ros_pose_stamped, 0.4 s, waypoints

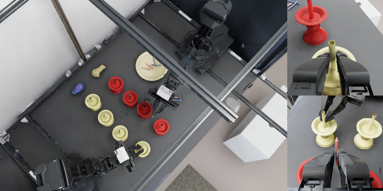R -80 -8 190, -15 86 -49, 98 18 3, 3. L -138 140 103, -30 -88 -37, -95 32 0, 9. Camera -250 230 1462, 20 -20 -96, -72 -69 0
right_pose: {position: {x: -0.0802, y: -0.0080, z: 0.1899}, orientation: {x: -0.545, y: -0.668, z: -0.332, w: 0.382}}
right_gripper: {position: 0.0033}
left_pose: {position: {x: -0.1380, y: 0.1401, z: 0.1033}, orientation: {x: 0.484, y: -0.672, z: 0.326, w: 0.455}}
left_gripper: {position: 0.0086}

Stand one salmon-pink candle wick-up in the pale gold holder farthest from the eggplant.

right_pose: {position: {x: -0.1246, y: 0.0702, z: 0.2305}, orientation: {x: -0.468, y: -0.596, z: -0.408, w: 0.509}}
right_gripper: {position: 0.0000}
left_pose: {position: {x: -0.1381, y: 0.1401, z: 0.1033}, orientation: {x: 0.483, y: -0.672, z: 0.326, w: 0.456}}
left_gripper: {position: 0.0000}
